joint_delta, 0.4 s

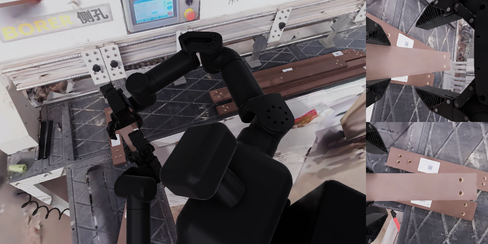R joints -99 -40 107 -103 -172 0 -74, 479 -129 161, 13 -5 -99, -42 -91 -1, 95. L joints -20 10 -48 -118 54 57 55, 439 -112 118, 74 -34 -58, -42 -91 0, 56. Camera -1 179 1032, 30 -46 -84, -83 -55 0

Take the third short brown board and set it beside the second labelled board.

R575513476543551513508489 L500500500500500500500481
